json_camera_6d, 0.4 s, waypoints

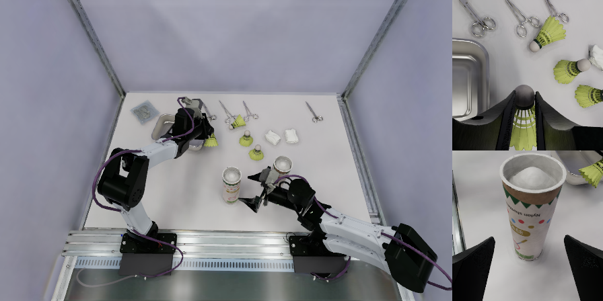R 71 133 869, -90 -29 32, 41 -80 44, 84. L -71 -91 1032, 44 -42 79, 88 6 -46, 20. Camera 963, -1 -52 -86
{"right": {"position": [0.071, 0.133, 0.869], "rotation": [-0.125, -0.529, -0.839, 0.408, -0.799, 0.443], "gripper": 0.084}, "left": {"position": [-0.071, -0.091, 1.032], "rotation": [-0.151, -0.904, -0.399, 0.884, 0.057, -0.463], "gripper": 0.020}}

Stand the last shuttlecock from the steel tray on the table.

{"right": {"position": [0.071, 0.133, 0.869], "rotation": [-0.120, -0.529, -0.840, 0.407, -0.798, 0.444], "gripper": 0.084}, "left": {"position": [-0.012, -0.093, 0.996], "rotation": [-0.081, -0.619, -0.781, 0.834, 0.387, -0.393], "gripper": 0.020}}
